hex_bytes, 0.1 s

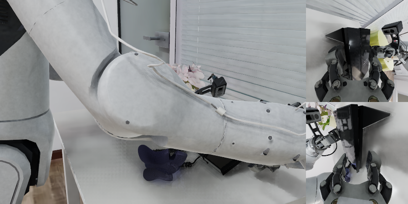R 236 320 647, -11 47 87, 53 77 -35, 56. L 222 298 746, 85 32 -42, -8 -71 -70, 67. Camera 379, 0 29 96, 100 0 0

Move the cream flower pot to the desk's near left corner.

82A7DD7387FA8227FE69C80E7DD6FC8058467C365C
